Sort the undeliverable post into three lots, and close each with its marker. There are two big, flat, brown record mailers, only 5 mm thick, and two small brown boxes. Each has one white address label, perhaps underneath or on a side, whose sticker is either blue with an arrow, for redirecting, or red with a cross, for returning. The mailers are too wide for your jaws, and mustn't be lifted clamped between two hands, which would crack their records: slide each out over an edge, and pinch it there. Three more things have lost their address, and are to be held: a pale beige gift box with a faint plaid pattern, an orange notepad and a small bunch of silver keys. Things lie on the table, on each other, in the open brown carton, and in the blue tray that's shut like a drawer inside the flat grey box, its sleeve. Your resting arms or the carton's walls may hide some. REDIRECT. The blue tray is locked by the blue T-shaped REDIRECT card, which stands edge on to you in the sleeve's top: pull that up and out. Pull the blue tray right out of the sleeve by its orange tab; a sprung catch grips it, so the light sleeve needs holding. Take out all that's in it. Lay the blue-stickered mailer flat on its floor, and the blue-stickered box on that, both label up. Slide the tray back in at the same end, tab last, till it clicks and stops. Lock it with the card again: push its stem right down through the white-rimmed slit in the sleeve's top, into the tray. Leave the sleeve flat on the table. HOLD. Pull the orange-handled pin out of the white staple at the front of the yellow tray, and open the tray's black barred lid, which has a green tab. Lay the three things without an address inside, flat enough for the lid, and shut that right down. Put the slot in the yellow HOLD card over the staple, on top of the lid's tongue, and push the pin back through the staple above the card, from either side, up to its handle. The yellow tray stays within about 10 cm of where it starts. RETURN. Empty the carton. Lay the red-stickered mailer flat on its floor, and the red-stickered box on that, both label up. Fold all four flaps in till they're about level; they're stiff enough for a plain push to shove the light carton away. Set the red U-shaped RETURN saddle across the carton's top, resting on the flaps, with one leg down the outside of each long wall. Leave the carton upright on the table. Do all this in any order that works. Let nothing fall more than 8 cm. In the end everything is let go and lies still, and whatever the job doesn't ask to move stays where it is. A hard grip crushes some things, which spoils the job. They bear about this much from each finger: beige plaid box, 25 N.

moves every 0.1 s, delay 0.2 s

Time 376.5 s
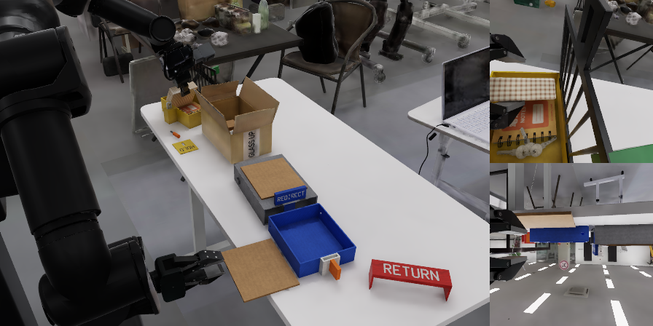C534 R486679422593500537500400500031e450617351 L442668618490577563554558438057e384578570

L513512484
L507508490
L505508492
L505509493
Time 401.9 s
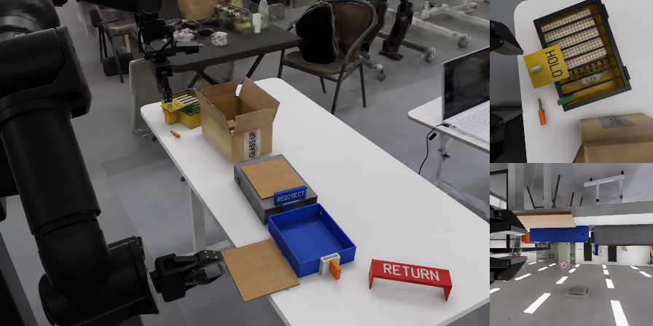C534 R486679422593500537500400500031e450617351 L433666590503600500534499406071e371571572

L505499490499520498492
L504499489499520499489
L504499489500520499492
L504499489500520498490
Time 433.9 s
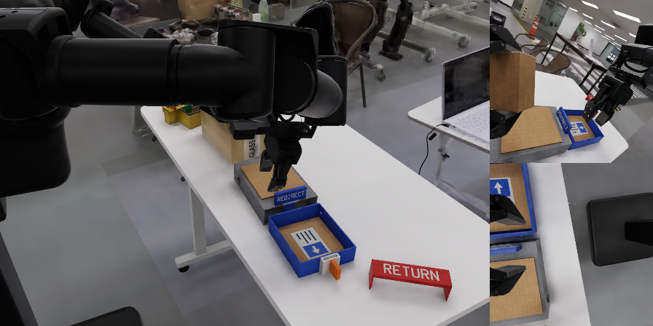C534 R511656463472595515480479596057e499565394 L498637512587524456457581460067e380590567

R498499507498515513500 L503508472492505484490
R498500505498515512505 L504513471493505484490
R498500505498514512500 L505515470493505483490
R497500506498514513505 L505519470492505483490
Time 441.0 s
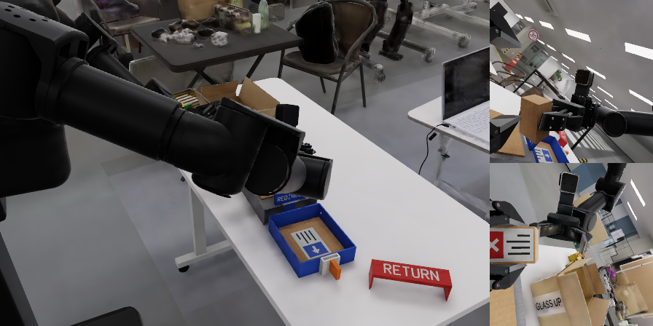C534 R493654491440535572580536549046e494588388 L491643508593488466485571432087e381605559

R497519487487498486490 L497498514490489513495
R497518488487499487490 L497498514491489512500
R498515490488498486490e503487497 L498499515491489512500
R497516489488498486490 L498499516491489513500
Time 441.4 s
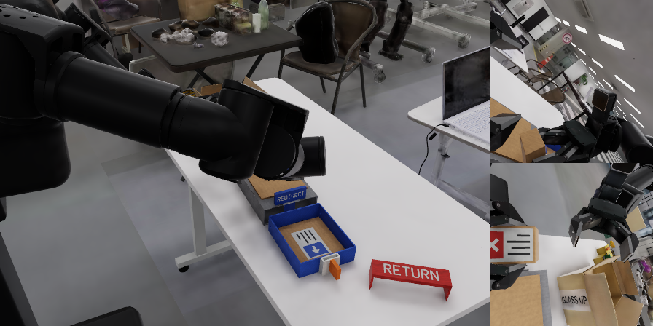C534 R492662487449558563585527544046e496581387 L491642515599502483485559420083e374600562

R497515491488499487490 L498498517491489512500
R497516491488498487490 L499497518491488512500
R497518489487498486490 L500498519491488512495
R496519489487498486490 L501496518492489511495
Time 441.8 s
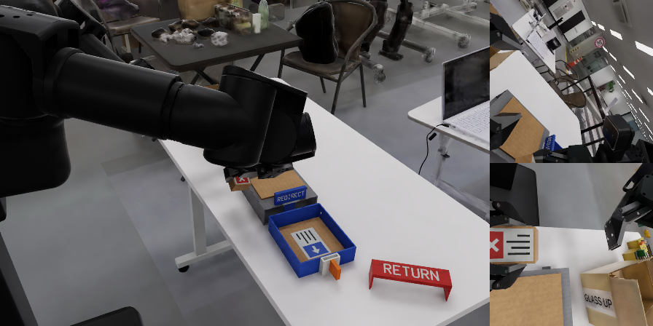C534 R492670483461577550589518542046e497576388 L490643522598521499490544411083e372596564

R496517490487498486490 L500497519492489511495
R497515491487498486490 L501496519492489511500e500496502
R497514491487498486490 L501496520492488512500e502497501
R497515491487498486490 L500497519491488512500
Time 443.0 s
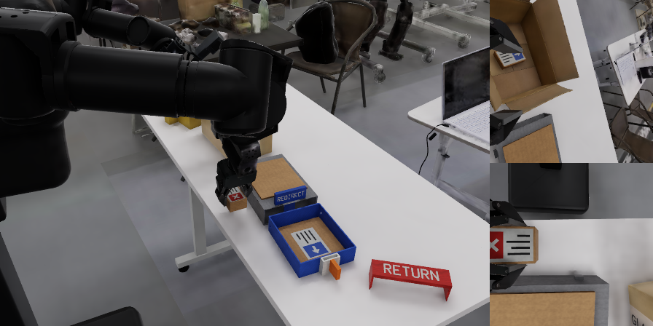C534 R490681476489597523591501542046e498573400 L488644543564574523524510403074e380591567

L502502517491488512500
L502503517491488512500
L503509520492488511500
L502515523492488512500
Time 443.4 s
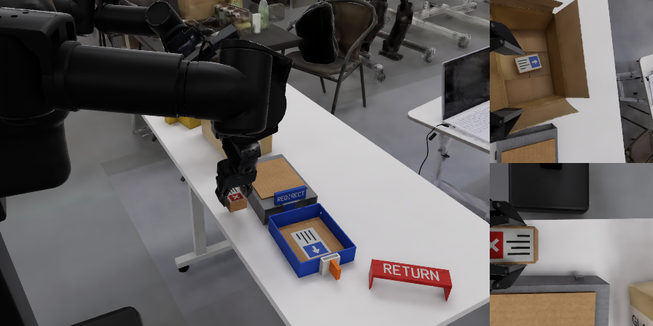C534 R490681476489597523591501542046e498573400 L488646549545587522539503408072e387591566

L500523521492488512500
L501526518493490510500
L499525514494492508500
L500513507497496504500
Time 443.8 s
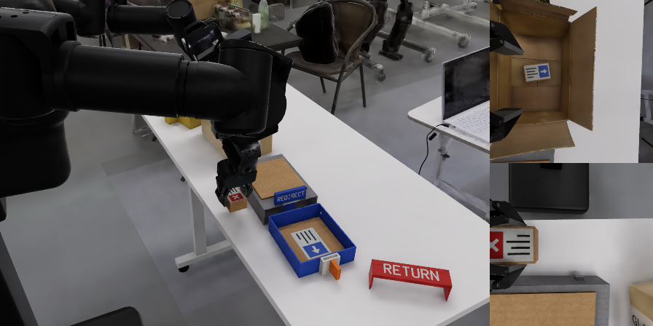C534 R490681476489597523591501542046e498573400 L488654557528595517552500415072e394591564

L500511505498497503500
L500513505497496504500
L499514506497496505500
L500511505498497504500
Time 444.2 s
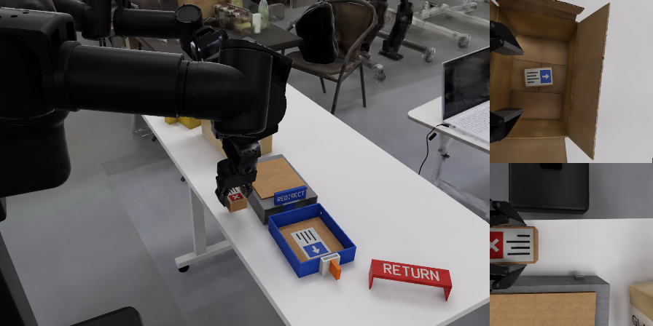C534 R490681476489597523591501542046e498573400 L488659560521597514557500418072e398593562

L500509504498497502500
L500508503498497502500
L499508502499497503500
L499508502499498503500
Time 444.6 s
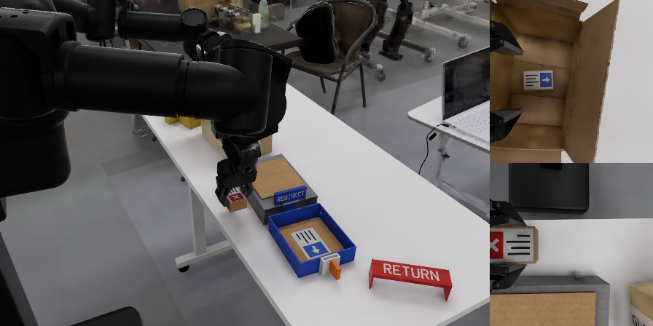C534 R490681476489597523591501542046e498573400 L488663562517598512560500420072e401593561

L500507503498498502500
L500504502
hold
hold
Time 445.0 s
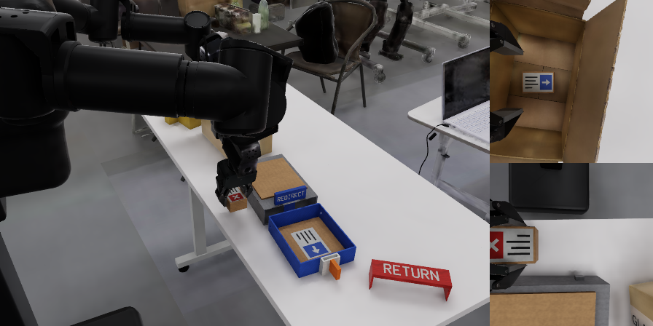C534 R490681476489597523591501542046e498573400 L487665563514598511562500422072e403594560

hold
R500507501
R500513501499500499490
R498515501
R498512501
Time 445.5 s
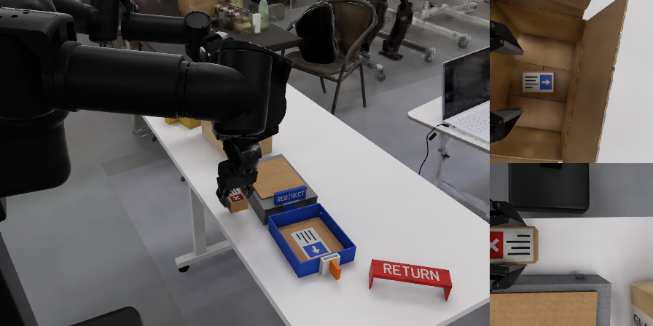C534 R491683476489597523591500542046e498574401 L487665562514598511562500422072e403594560

R500510501
R499509501499500499490
R499506501
R499505500
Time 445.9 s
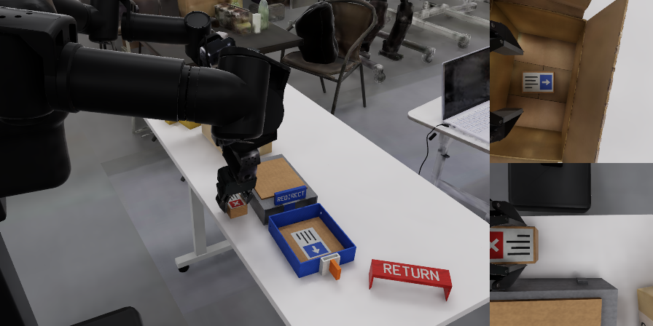C534 R490687477490597522591500542046e497577403 L487665563514598511562500422072e403594560

R500507500
R499508500
R499505500500500500514
R500502500500500500512
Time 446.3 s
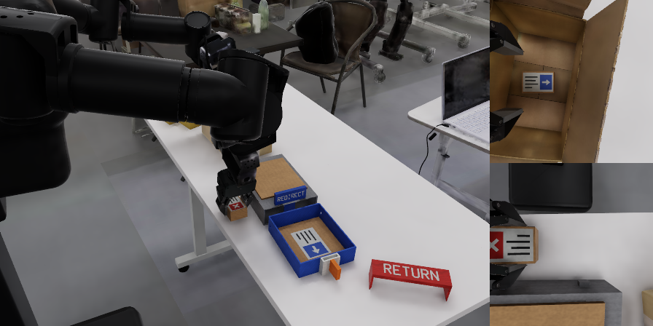C534 R490689477490597521591500542046e497578404 L487665563514598511562500422072e403594560

R500500501500500500509
hold
hold
hold
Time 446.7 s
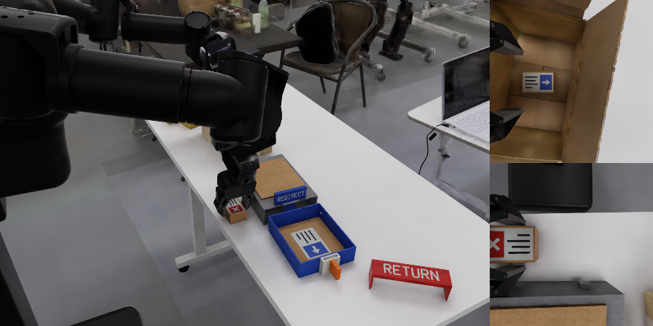C534 R490690477490597521591500542056e497578404 L487665563514598511562500422072e403594560

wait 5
R502487496
R503473493
R507459496501504499500
R508452501503507499500
R512454508504513498507
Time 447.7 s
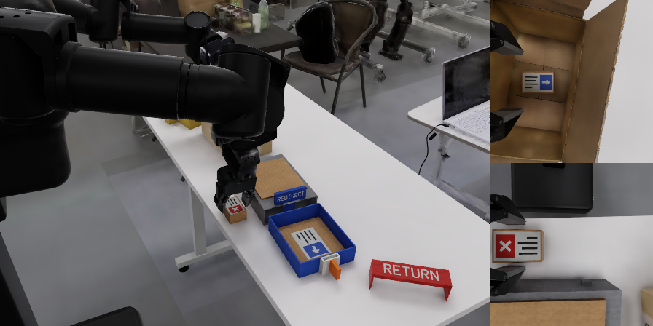C534 R491681474490597521592501539056e498574401 L487665563514598511562500422072e403594560

R514459512505517498507
R512471514505518498509e499506489
R512482513505519498506e498513491
R509492511505519499508
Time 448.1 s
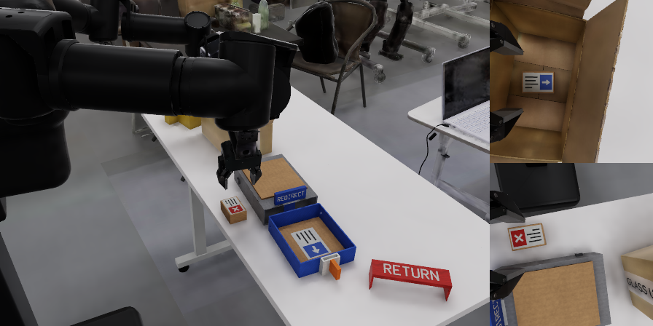C534 R496665478499596527598496518064e499569395 L487665563514598511562500422072e403594560

R511495510504519499506
R510498510504519499508
R511499511505519499505
R510500510504519499508
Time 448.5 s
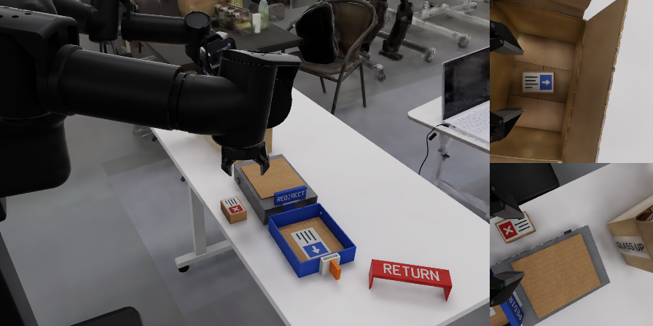C534 R500663482508595532600494493072e498574394 L487665563514598511562500422072e403594560

R512501509504520499506
R511501510504519499507e495520499
R510501510504519499500
R508500511505519499505
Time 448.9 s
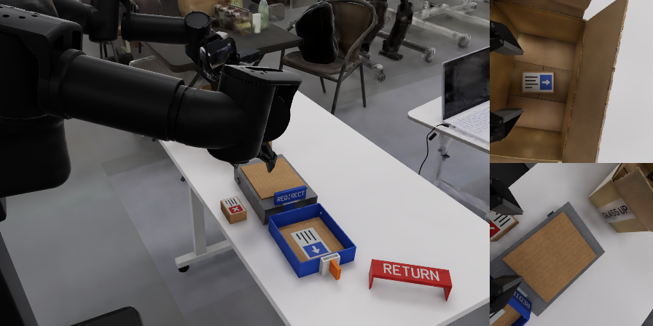C534 R506663486521592533592492462081e497580393 L487665563514598511562500422072e403594560

R509501510505519499500
R509501510504519499505
R509501510504519499500
R509500511504519499505
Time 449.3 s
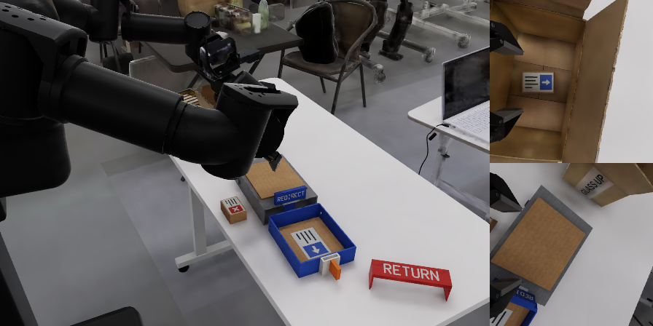C534 R509663490531590532580493440086e495586394 L487665563514598511562500422072e403594560

R509501510504519499500
R508501509504517499500
R506501507503514499500
R506501506503512500500
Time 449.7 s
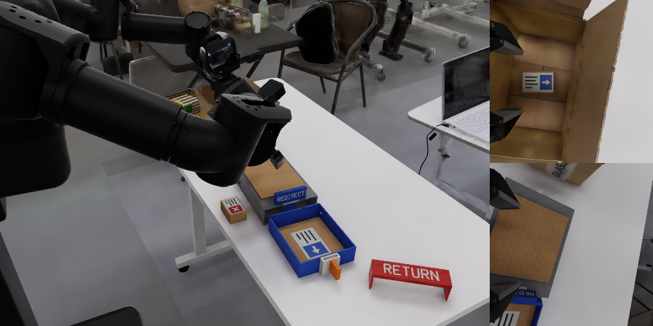C534 R514663494542587526558496419092e492593398 L487665563514598511562500422072e403594560

R503501504502506500500e495510504
R503501503501506500500
R504500504502509500500
R505499506502510499500
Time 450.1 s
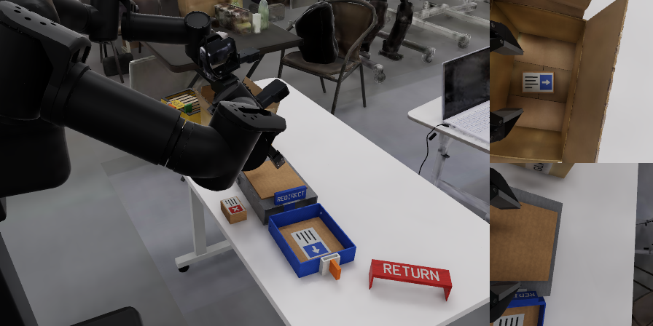C534 R516663496546586523548498412092e490596400 L487665563514598511562500422072e403594560

R505500505502509499500
R503500504501505500500
hold
hold
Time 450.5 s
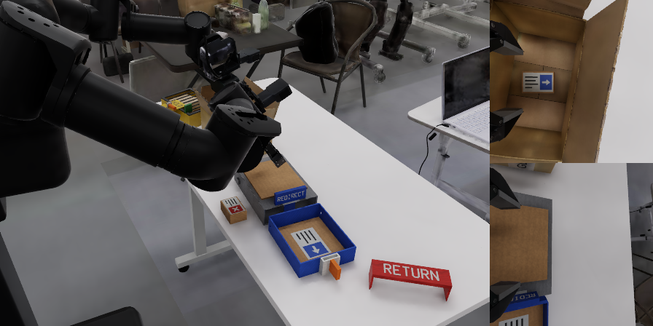C534 R518663498549585519537500407092e488599403 L487665563514598511562500422072e403594560

hold
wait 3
R512507505
R525514510
R524512508
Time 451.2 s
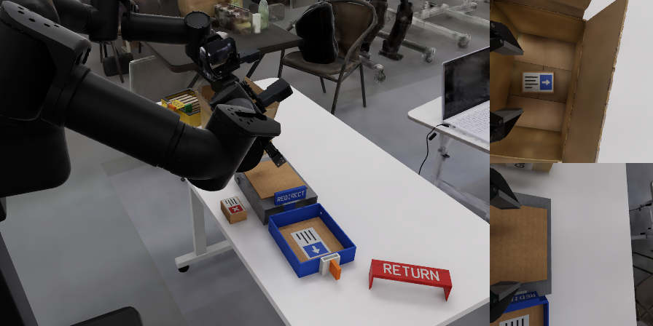C534 R519664499549585519537500407092e488599405 L487665563514598511562500422072e403594560

R524511508
R527514511
R524512508
R521514506
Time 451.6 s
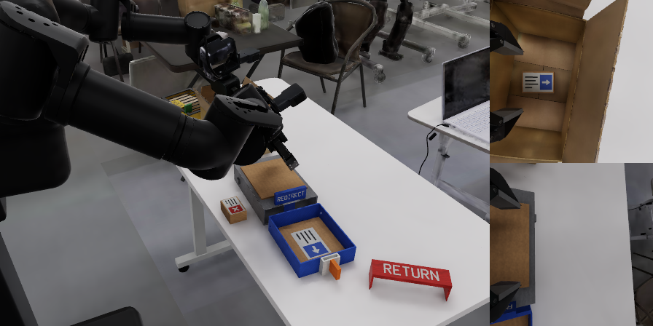C534 R530669503548585520537500407092e487598412 L487665563514598511562500422072e403594560

R521519508
R514521504
R505520501
R500516499
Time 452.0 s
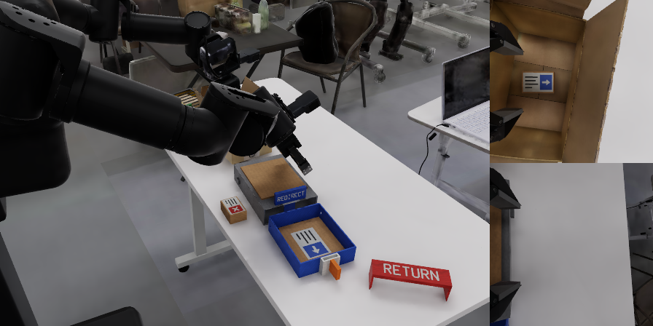C534 R538676506549585519537500407092e485597419 L487665563514598511562500422072e403594560

R499513499
R498507499
R495503498
R486501500501494500500
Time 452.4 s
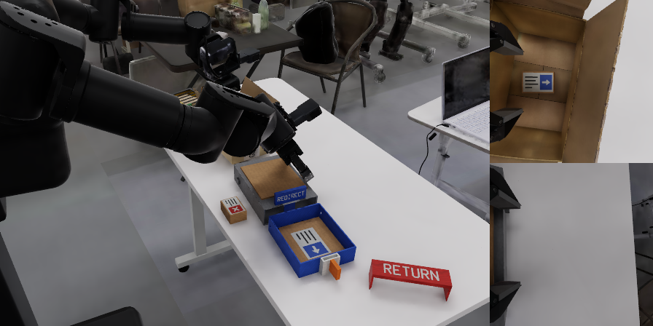C534 R537681506549585519537500407092e484598421 L487665563514598511562500422072e403594560

R479501501501487500500
R474502500500483500500
R474502499499483500500
R476501498500484500500
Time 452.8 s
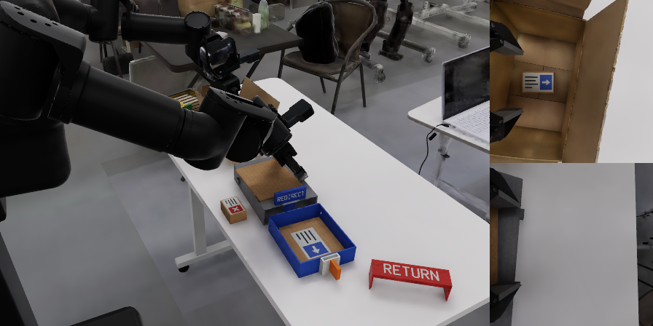C534 R530681506546585527550500413092e485599416 L487665563514598511562500422072e403594560

R476501497500484500500
R484501495500490500500
R491500495500496500500
R496501497e498505495
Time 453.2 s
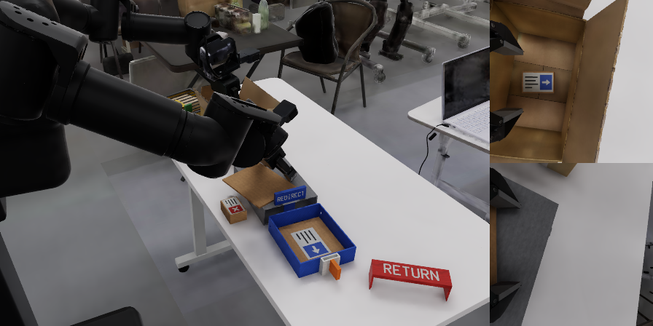C534 R522681505540585535566500425092e488598410 L487665563514598511562500422072e403594560

R498501499e497505498
R499500501
R502497502
R498483497
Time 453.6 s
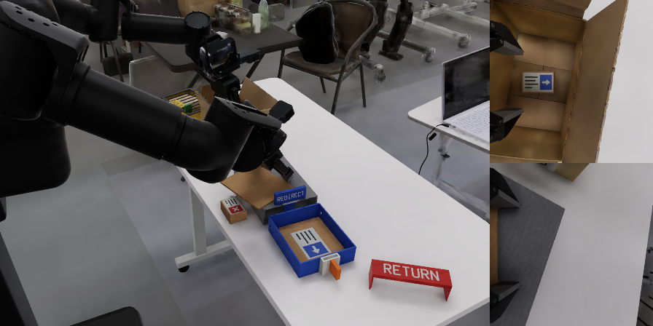C534 R521681505540585536567500425092e488598408 L487665563514598511562500422072e403594560

R492469492
R480466483
R471470477
R466474473
